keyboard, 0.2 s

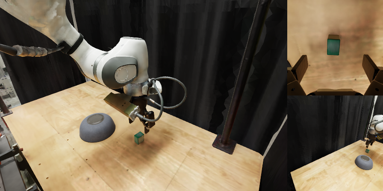R -28 406 455, 1 100 0, 72 -1 -70, 88. Camera 489, -1 49 87, 100 2 0

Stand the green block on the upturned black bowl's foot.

> f1 w1
